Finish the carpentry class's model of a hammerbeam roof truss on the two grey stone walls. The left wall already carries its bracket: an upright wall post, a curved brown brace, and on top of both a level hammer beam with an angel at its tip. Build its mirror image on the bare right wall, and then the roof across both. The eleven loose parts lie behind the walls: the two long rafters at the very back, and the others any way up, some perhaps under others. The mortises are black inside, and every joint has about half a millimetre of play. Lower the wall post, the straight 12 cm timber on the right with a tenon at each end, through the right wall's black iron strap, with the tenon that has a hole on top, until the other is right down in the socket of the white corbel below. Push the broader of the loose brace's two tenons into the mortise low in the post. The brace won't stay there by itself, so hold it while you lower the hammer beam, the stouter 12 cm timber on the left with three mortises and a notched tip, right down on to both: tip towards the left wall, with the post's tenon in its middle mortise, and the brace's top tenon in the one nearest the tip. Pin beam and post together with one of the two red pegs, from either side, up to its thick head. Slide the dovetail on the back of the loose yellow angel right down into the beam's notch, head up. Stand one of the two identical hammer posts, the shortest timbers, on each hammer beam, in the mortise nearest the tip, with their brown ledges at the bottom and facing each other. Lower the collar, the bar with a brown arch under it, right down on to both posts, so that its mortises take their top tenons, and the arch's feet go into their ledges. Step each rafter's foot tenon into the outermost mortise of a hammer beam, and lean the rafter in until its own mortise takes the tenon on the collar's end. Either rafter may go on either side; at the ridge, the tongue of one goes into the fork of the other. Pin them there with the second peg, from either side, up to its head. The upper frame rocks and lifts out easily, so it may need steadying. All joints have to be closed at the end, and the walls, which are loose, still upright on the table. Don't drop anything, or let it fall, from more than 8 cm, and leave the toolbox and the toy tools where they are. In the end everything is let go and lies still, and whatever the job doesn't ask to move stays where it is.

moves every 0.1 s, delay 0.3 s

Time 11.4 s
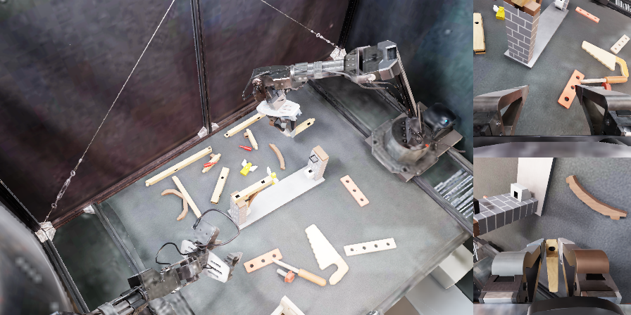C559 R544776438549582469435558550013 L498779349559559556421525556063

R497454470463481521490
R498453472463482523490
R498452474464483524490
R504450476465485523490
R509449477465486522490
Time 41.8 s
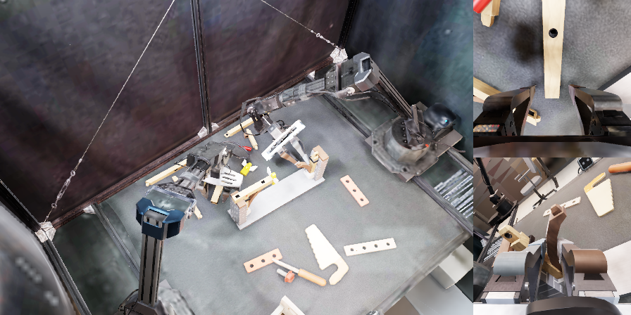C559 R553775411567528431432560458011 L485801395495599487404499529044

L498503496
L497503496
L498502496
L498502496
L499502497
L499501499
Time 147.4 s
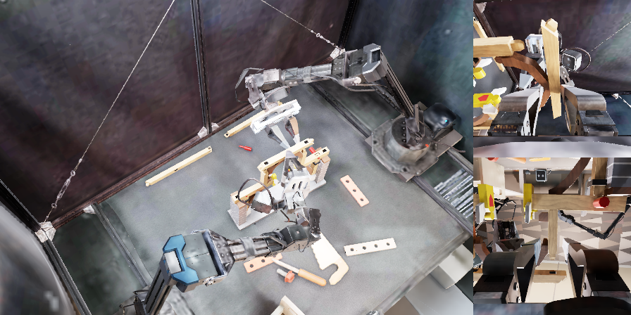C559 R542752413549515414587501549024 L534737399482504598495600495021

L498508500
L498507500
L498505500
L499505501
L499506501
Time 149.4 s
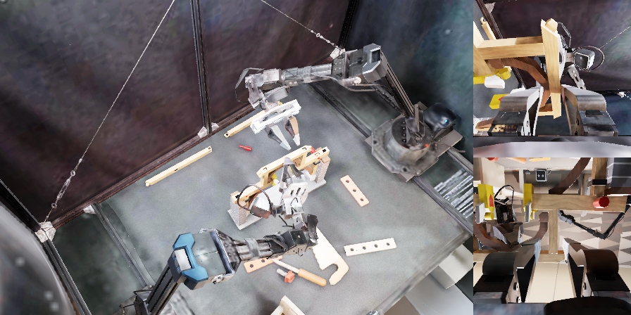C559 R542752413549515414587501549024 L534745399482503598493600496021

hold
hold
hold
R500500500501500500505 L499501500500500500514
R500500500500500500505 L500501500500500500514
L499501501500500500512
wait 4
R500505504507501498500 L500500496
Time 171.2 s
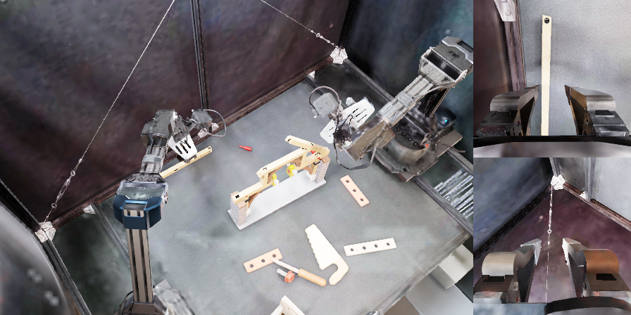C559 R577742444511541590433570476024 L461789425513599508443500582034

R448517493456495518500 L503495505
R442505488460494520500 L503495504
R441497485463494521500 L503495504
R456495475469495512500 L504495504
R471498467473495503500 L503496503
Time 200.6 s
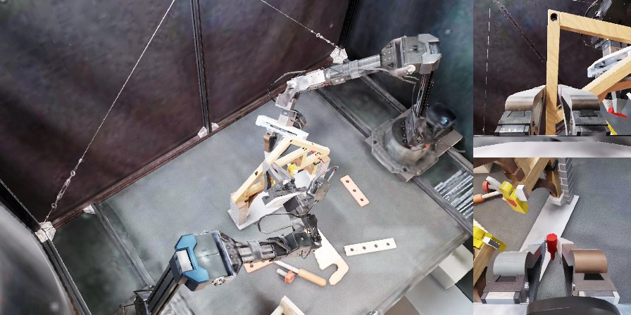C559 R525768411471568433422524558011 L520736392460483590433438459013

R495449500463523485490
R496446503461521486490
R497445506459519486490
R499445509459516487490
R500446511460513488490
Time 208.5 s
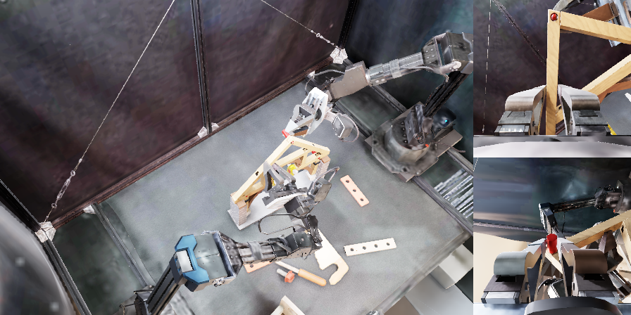C559 R532718401440483422485598490010 L521736392461483590433438459013

R497500504 L496501504
R497500505 L497501505
R497500505 L497501504
R497500505 L497501504
R497500503 L497501504
R497500503 L497501504
R498500503 L497502504
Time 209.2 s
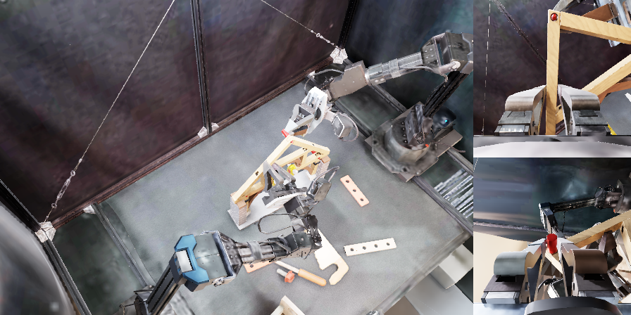C559 R531718401440483422485598490010 L521736392461483591433438459013

R498500502 L497501503
R498500501 L498501503
L498500503
L498500503
L498501503
R500500501500501499514 L498501503500499501514
R500500501500501499514 L498501502500499501514
R501500500500500500511 L498501502500499501511
L497498502
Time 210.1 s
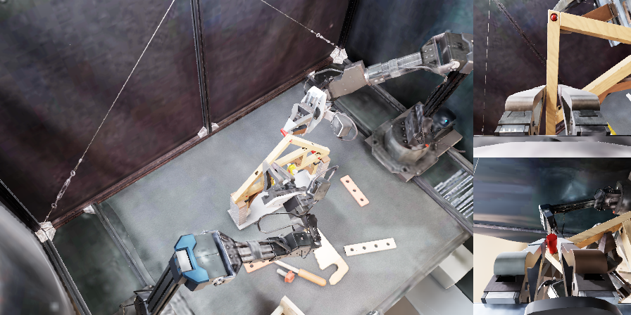C559 R531718402439483423486598490011 L520736392461483590433438459014

R502500498 L498497501
R502500498 L498497501
L499498501
R501500500 L500498500
R500500500 L501498500
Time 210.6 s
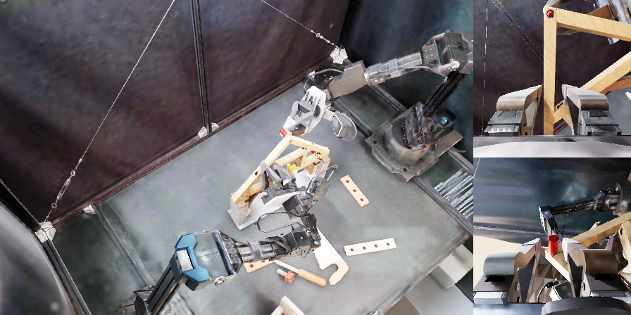C559 R530718402438483423486598489023 L520737393460484590433437460025

R502501503 L502499497
R503502505 L503499495
R504502506 L504499494
R505504506 L507501491
R507504506 L507502490
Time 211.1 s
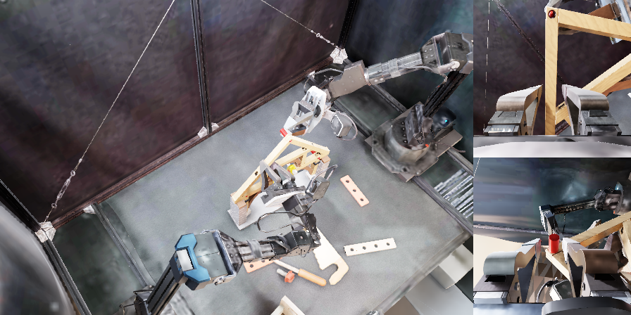C559 R531718402439483423486598489023 L520737393460483590434437459025

R506504506 L507501490
R506505505 L507500490
R507505506 L507500490
R507504505 L507500491
R506504506 L507500491
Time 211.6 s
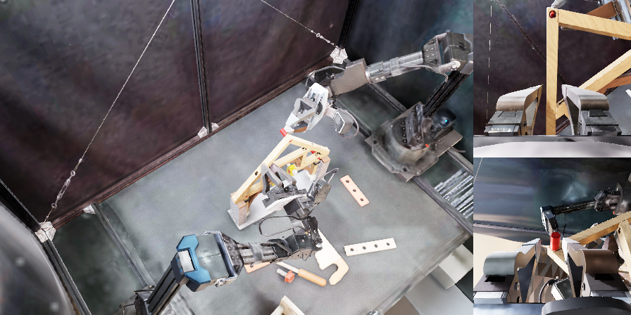C559 R532718405439482423485598490023 L520737391459483590434437458025

R506504506 L507501490
R506505506 L507501491
R505504503 L506500493
R503504501 L505499495
R502504500 L504499497
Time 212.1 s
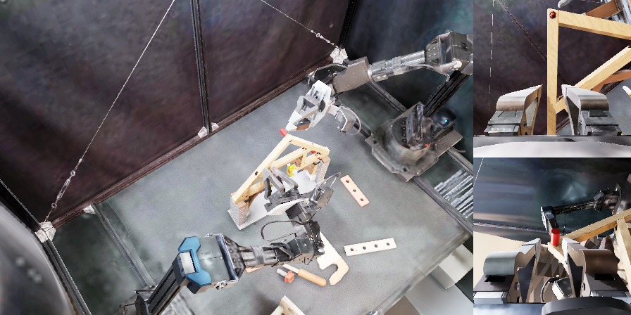C559 R534719407439482423484598490023 L521738388459483590435437458025

R502503500 L505499497
R502503500 L504499498
R501504501 L502499498
R501503500
R501503500
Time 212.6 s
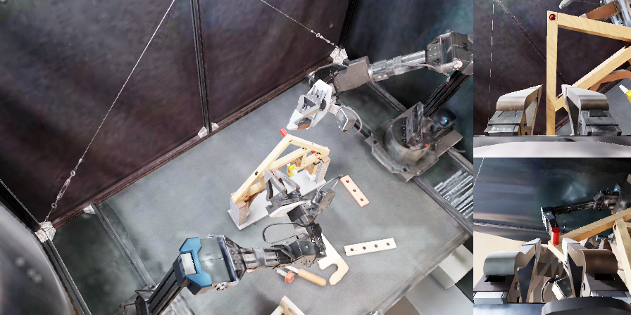C559 R535719408439482423484598490023 L523738387460483590434437459025

hold
hold
hold
R505499503502500501500 L499499495499499500500
R510499506503500503500 L498499488499497499500
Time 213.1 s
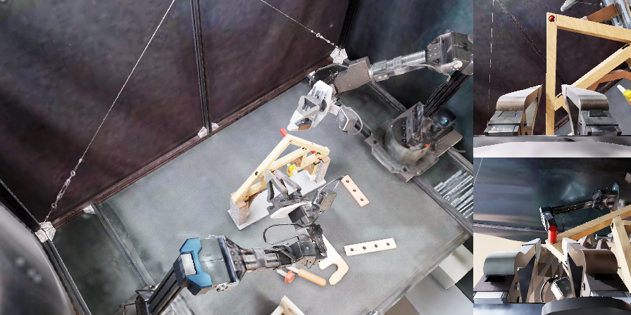C559 R535720408439483423486598490023 L523738386460483590434437459025

R515495501509499509500 L485495485496491499500
R518491494515497515500 L472491484494485498500
R521492485522495522500 L451489487489477497500
R521494482527494527500 L437490489484470496500
R520498481530492530500 L429494491477467495500
R520500481531491532500 L426499490473466493500
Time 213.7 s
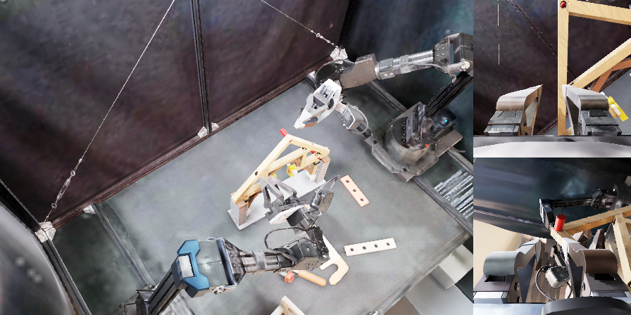C559 R541718407443486419473596502023 L517737381449489585440434455025

R519504483531490533500 L432504489469468490500
R519506485531489533500 L438507489467470488500
R517510488531488533500 L447512491466475483500
R516512490530487534500 L453515493466478480500
R516514493530485534500 L464520496469483473500
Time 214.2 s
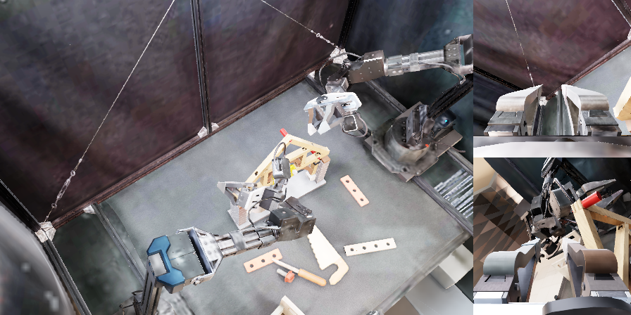C559 R550719400456502410432565534023 L489737375416521551455420460025

R515516496530484534500 L471525499472486468500
R514518499529483533500 L485528502479490462500
R513519502528482533500 L495529505485491458500
R512520505528479533500 L508526508494492458500
R512521508528478533500 L517522511500491460500
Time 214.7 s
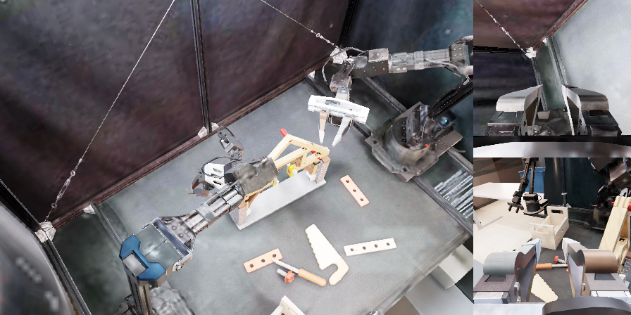C559 R558726398469525408406506534023 L472746373425566505434426487025

R511522511527476532500 L522518511504491465500
R510522513527475531500 L522516511506491469500
R508522517526473531500 L520513510506491475500
R508522519526471530500 L518510510507490479500
R508522523525470528500 L511507506504493487500
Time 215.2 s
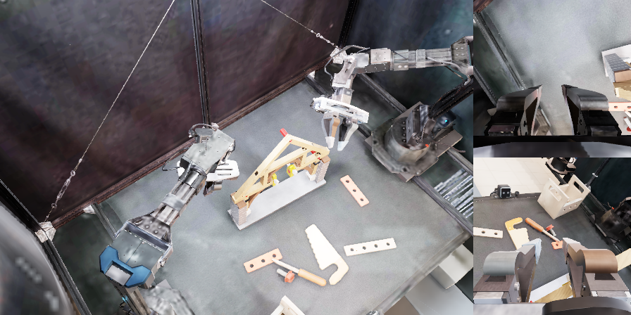C559 R565736401480549415411454495023 L478755377474596494405473481025

R506522525525469527500 L504504503502496494500
R505520529525467525500 L499503500
R504519532524466524500 L499503500
R503518534524464522500 L499502500
R502517536523464520500 L498502500
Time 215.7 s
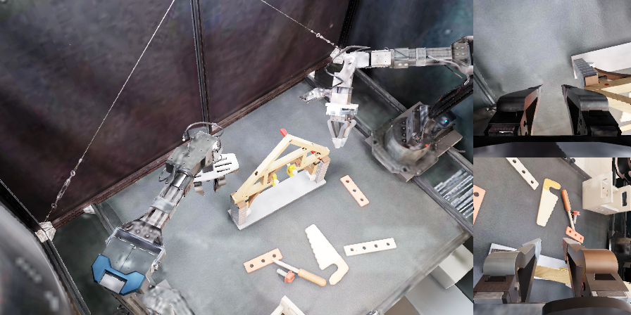C559 R570746410489572431451436441023 L484758380496600500404496472025

R500516539523462518500 L498502500
R500515540523462516500
R499512542522461514500
R498511543522460512500
R497508542521462509500
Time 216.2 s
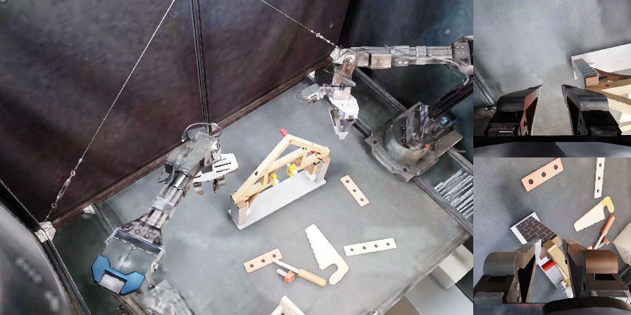C559 R574754424496589455512456411023 L483758380497600500404497471025

R495507541520464507500
R494505536517467506500
R494504533516470505500
R493504527514475503500
R493505524512478502500
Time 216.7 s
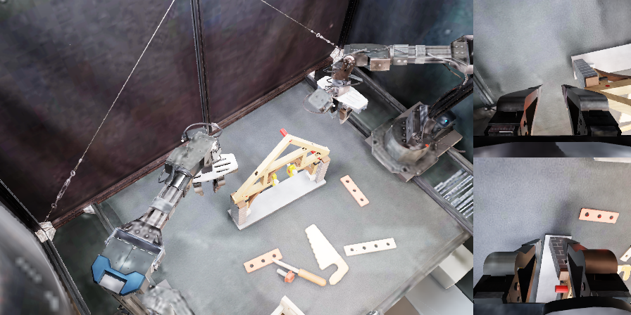C559 R576758441500598482566486426023 L483758380497600500404497471025

R494504515508486501500
R495503507504492501500
R496503502501496500500
R497503501501497500500
R497503500501497500500
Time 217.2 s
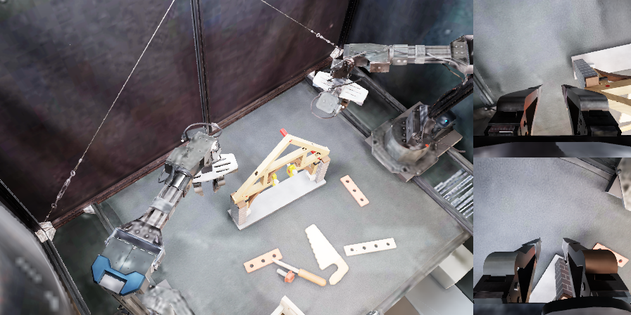C559 R574759451499600499585500447023 L483758380497600500404497471025

R497503500501497500500
R498503500
hold
hold
hold
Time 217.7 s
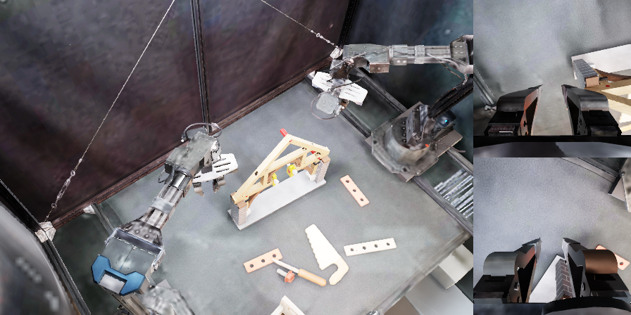C559 R574759451498600500586501449023 L483758380497600500404497471025

hold
hold
R494500489493499497477 L508496508505506500474
R489499477486499494476 L515492515511511499474
R479493464478498493489 L524486522515519503487
R471487456472498493500 L529481526518526507500
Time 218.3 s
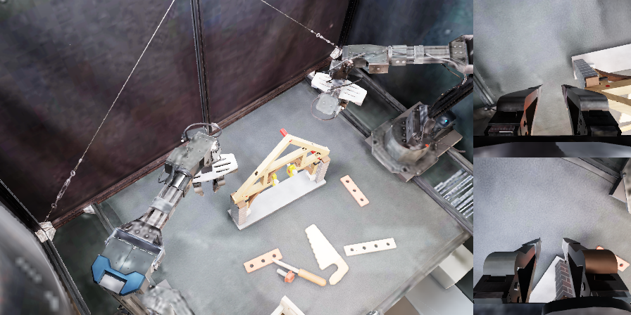C559 R574760450499600499587500451017 L483758380497600500404497471019

R462478450467496495500 L530474526518530517500
R455470447463495497500 L527472525517532525500
R450461451461493500500 L523465522515529533500
R447455455461492503500 L519459519514525537500
R446448463461490508500 L520448514517518541500
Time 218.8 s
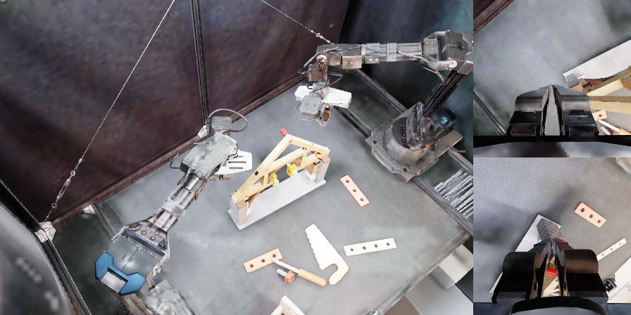C559 R563757433512592463588473461000 L491752389488596524401487501000

R446443468461489511500 L523440510520512541500
R448440479462487516500 L535436499526505537500
R451439486463485519500 L544435491531500531500
R460446495469486521500 L558451482535499518500
R469453500474487521500 L566466477537501507500
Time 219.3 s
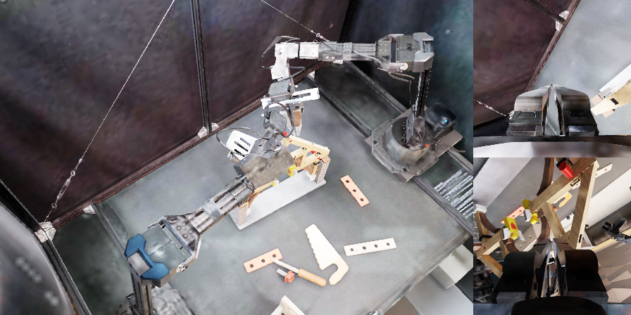C559 R540740415517558420593464494000 L498733395450568553429433519000

R481463499481490518500 L565490480531505497500
R491471498486492515500 L560507485525507491500
R502478492492496510500 L545516494516507488500
R508483487496498506500 L532519501511507488500
R509486488498499504500 L515512509506505492500
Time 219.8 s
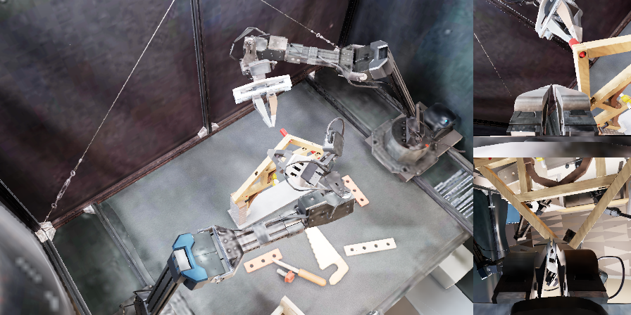C559 R524725412524528407597491522000 L523720388441527576442420484000

R509483492499499504500 L504507513503503496500
R508480497500500505500 L499503510
R507480500500500505500 L497501507
R507481499500500505500 L498499503
R507481499500500505500
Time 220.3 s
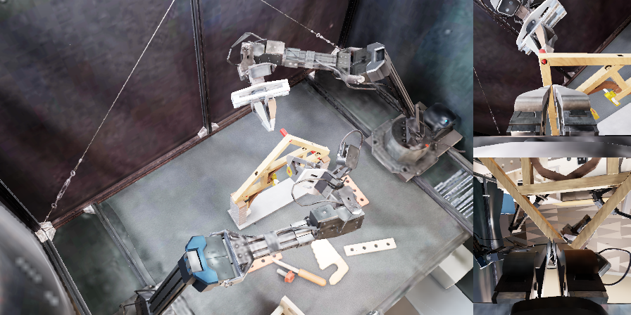C559 R524725409525524406597495525000 L533727390451525583431430481000

R505485500500500503500
R503492500
R501496501
R501497501
R501498501
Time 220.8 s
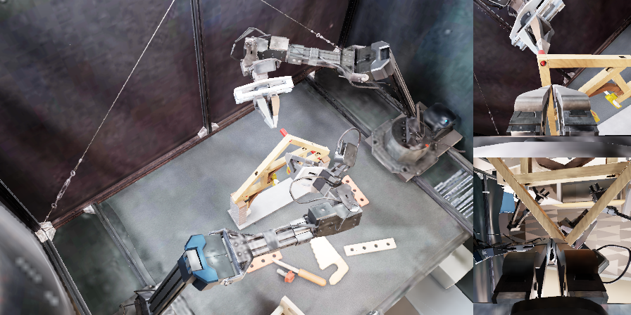C559 R525721408525525406597499525000 L532727391451525583431430480000

hold
hold
hold
R501499499 L498500502
R501499497 L498499504
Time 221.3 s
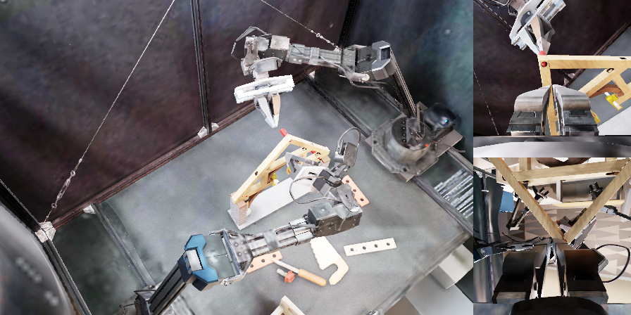C559 R526720408525525406597499526000 L532727391451524583431430480000

R501500497 L497499504
R501501496 L496499505
R502502496 L497499505
R503503495 L497498505
R503503494 L496497505
R502504493 L496497503
R501504494 L497497502
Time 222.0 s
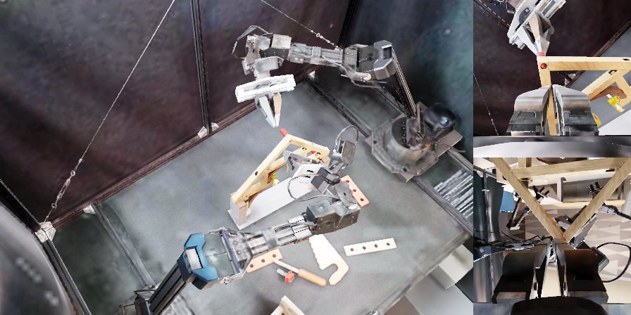C559 R526719408524525406597500525000 L531727393450524583431430479000

R502504495 L498496501
R502504495 L498496501
R502504494 L499496501
R502504494 L498496500
R502504494 L498495500
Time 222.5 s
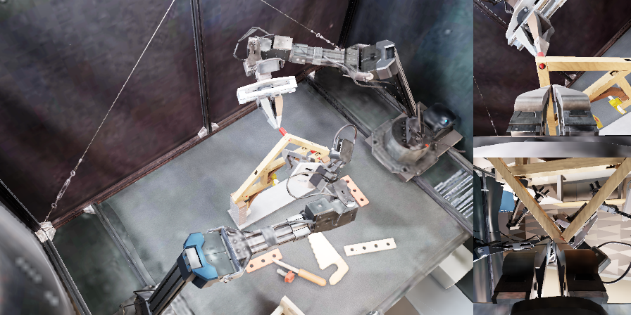C559 R527719406524525406597499525000 L531728394450524583432430480000

R502503495 L499497500
R502504495
R502504494
R500500500500500500500 L500500500
R500500500 L500500500
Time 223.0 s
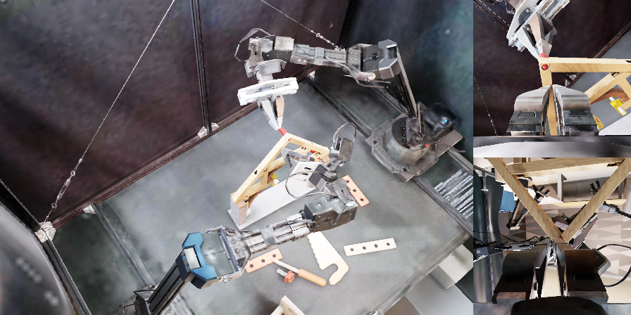C559 R528719405524525406597499524000 L530727394450524583431431479000

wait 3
R501500498 L500500499
R501500498 L501500499
R501500497 L502501498
R502502496 L502500497
R502501496 L502500497
R502502496 L502500498
R501503496 L502500498
R501503497 L502500498
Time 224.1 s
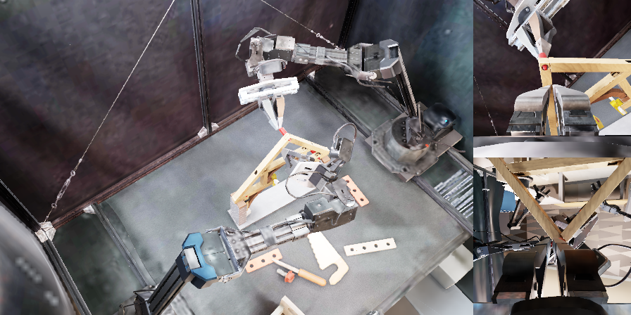C559 R528719405523525406597500524000 L530727394450524583431430479000

R501502497 L502500498
R501503496 L502501498
R501502496 L502500499
R501502498
hold
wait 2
